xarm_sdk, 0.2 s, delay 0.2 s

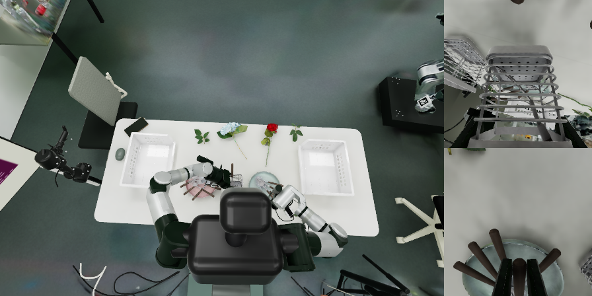R 200 -284 95, 0 -5 -100, -60 80 -4, 14. L 312 -12 138, -14 -72 -68, 96 6 -26, 78. Camera 49 44 1434, 35 0 -94, 1 -100 0
right.set_servo_cartesian([199.8, -284.2, 95.0, -177.5, -1.7, -143.2])
right.set_gripper_position(134)
left.set_servo_cartesian([312.3, -11.7, 138.0, -159.1, 43.1, 108.1])
left.set_gripper_position(770)

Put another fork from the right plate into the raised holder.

right.set_servo_cartesian([278.4, -288.2, 189.9, -162.9, -3.3, -110.8])
right.set_gripper_position(0)
left.set_servo_cartesian([312.6, -11.5, 137.8, -159.2, 43.0, 107.9])
left.set_gripper_position(357)
